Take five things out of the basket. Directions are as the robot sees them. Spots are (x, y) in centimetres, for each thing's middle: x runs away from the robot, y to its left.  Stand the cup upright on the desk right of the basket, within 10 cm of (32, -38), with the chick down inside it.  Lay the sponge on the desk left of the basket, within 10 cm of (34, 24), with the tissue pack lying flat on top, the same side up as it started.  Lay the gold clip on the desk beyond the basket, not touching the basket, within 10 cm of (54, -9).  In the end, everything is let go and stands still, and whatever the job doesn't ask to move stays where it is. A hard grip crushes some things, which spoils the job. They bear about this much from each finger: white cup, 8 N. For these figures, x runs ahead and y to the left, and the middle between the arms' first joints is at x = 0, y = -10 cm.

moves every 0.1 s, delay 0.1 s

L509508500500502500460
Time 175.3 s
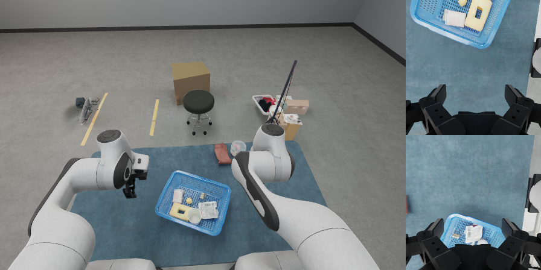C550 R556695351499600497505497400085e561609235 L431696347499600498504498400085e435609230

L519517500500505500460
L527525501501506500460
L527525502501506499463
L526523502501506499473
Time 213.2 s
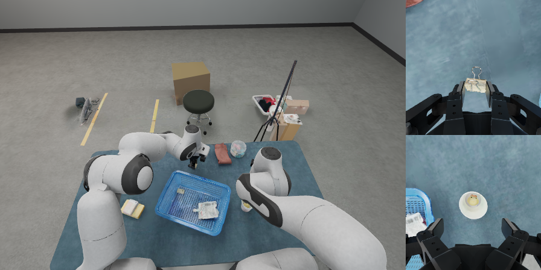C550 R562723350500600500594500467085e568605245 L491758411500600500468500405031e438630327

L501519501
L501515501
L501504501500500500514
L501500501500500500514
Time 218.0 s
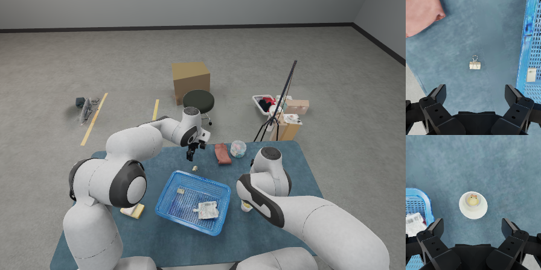C550 R562723350500600500594500467085e569606245 L491729411500600500468500405085e438619315

hold
hold
hold
hold
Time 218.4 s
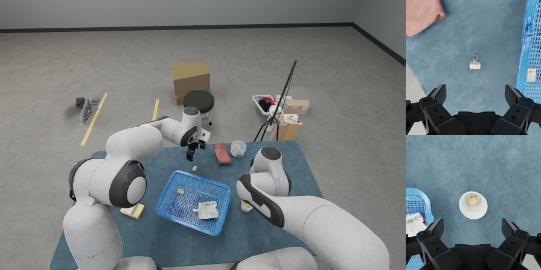C550 R562723350500600500594500467085e569606245 L491729411500600500468500405085e438619315

done
